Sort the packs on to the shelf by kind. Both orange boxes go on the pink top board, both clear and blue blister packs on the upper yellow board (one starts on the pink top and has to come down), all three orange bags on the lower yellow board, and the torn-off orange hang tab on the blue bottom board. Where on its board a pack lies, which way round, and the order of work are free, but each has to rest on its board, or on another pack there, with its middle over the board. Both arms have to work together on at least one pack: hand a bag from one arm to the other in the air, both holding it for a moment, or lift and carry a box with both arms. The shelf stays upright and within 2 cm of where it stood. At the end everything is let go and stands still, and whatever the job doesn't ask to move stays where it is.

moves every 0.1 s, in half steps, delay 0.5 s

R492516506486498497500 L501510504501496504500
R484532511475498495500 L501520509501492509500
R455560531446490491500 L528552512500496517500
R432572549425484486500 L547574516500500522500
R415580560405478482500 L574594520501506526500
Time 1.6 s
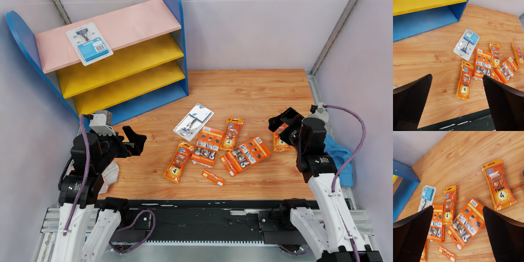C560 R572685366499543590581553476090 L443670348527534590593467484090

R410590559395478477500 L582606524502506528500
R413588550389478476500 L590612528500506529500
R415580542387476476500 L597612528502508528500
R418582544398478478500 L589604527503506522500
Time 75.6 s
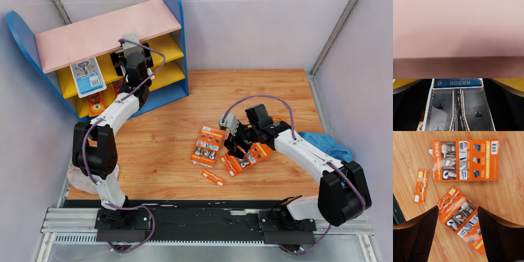C560 R527711356437574522534501594071 L431661433456500590590503544089

R491508508 L567546343469512490500
R497512502 L575586354451532478500
R499514498 L572614375434550463500
R499514498 L573636387422564454500
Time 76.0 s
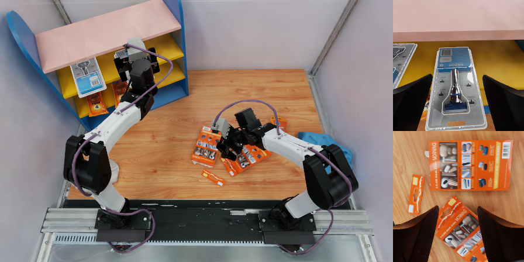C560 R521721358437576519532503595071 L441654417458499591591501542089

R499514496 L581648399416572451500
R501512497 L589646403414578449500
R501506497 L592636408415580447500
L595624408418582444500
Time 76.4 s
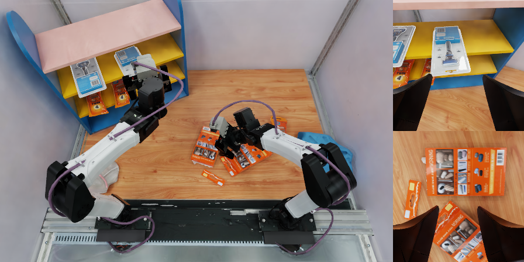C560 R520721360436574521532501595071 L455655392472512595596496529089

L601618414422582442500
L606616420422584442500
L608620428422586442500
L606612432422584442500
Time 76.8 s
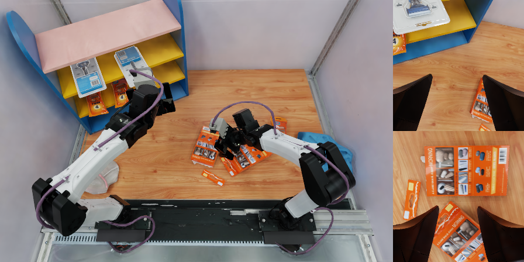C560 R520723360437574521533501595071 L463670383505544590598481504089

L602604437426584442500
L598592445430582441500
L575580485445570445500
L550572524459556451500
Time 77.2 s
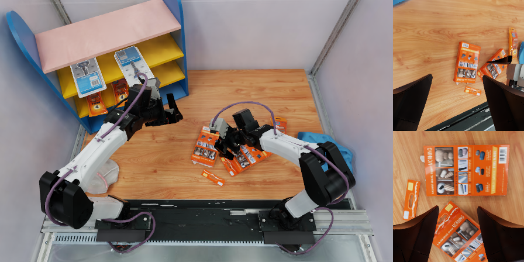C560 R520723360437575521533501594071 L474687375546566560587454484089

L520546540479534466500
L500524539491518477500
L496492515500510486500
L502472506504508488500
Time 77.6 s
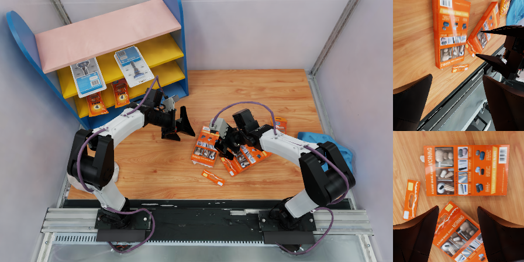C560 R520723360437575521533501594071 L487710369574567509567428484089

L506472498502508489500
L506478491499506491500
L504480492497506492500
L505484494498504494500
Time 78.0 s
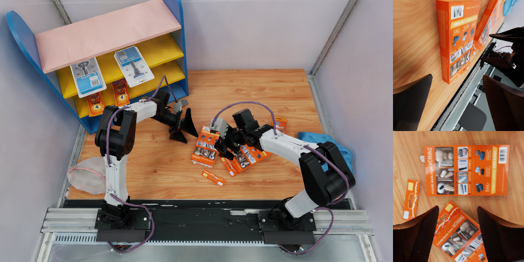C560 R520723360437575521533501594070 L490724376582557489556418487089

L502488496
L502494496
hold
hold
